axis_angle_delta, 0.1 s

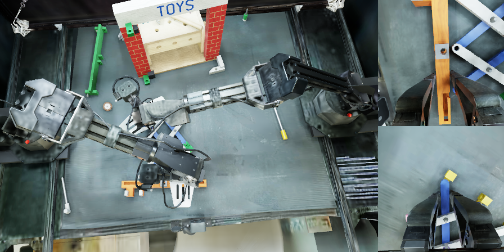R 8 140 21, 29 18 -94, 53 -85 0, 13. L -199 49 23, 0 25 -97, 100 -7 -2, 20. Camera -290 14 818, 32 -2 -95, -8 -100 -1

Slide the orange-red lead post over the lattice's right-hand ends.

right position: 0.1 -0.1 -0.2; rotation: -0.98 -0.05 -0.17 0.2; gripper: 0.6
left position: 0.2 0.2 -0.3; rotation: 0.95 -0.28 0.11 0.4; gripper: 0.9
